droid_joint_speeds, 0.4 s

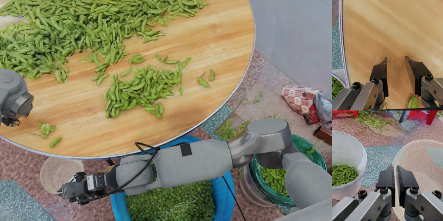R joints -11 82 -61 87 36 -27 -1, 384 334 -62, 25 78 -57, 96 -11 26, 7. L joints 149 42 -103 -76 -156 15 -66, 627 391 13, 27 23 -93, 65 -76 0, 22. Camera 111 80 830, 44 -15 -89, -31 -95 0

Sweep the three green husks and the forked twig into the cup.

[0.00, 0.00, 0.00, 0.00, 0.01, 0.00, 0.01, 1.00, 0.05, -0.01, -0.09, 0.00, 0.04, 0.02, -0.03, 0.78]
